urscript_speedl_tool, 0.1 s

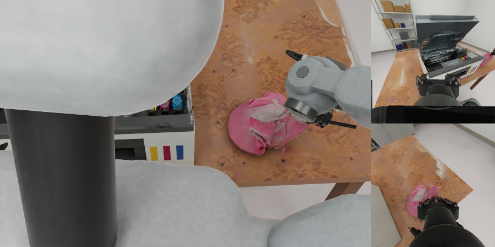R 282 907 572, 20 91 37, 84 4 -54, 13. L -395 795 455, 31 56 77, 93 -2 -36, 89. Camera 1028, 0 85 52, 100 0 0

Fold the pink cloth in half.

speedl(in_tool([0.003, -0.072, -0.043, -0.60, 0.05, -0.35]), a=5) # right
rq_move(255) # right
speedl(in_tool([0.000, 0.000, 0.000, 0.00, 0.00, 0.00]), a=5) # left
rq_move(0) # left
